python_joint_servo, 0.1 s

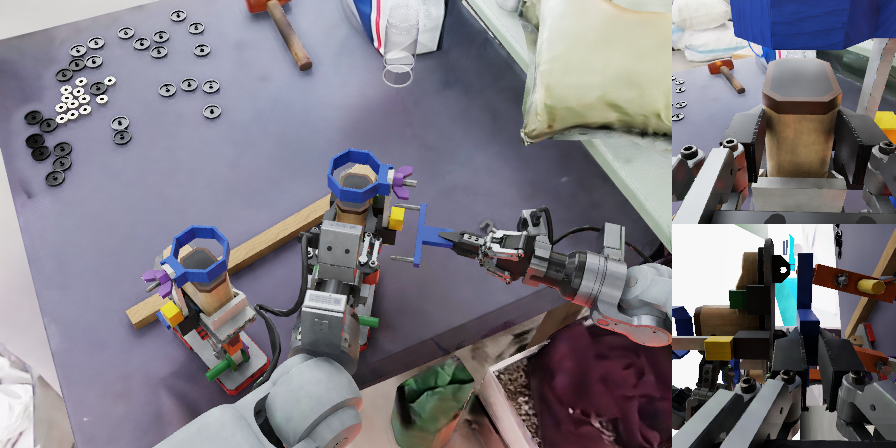R joints -26 22 -51 70 140 -26 -57, 524 -311 181, 69 72 0, 0 0 -100, 11. L joints 10 -72 54 -100 -58 7 -46, 564 -182 283, 81 -55 -18, -56 -83 -1, 42. Camera 107 52 1030, 50 -23 -84, -42 -91 0
right.servo_j([-0.456, 0.392, -0.894, 1.214, 2.437, -0.457, -0.996])
right.gripper.move(0.011)
left.servo_j([0.167, -1.250, 0.946, -1.748, -1.005, 0.126, -0.795])
left.gripper.move(0.042)

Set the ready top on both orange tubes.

right.gripper.move(0.000)
left.servo_j([0.175, -1.237, 0.949, -1.745, -0.994, 0.101, -0.775])
left.gripper.move(0.029)
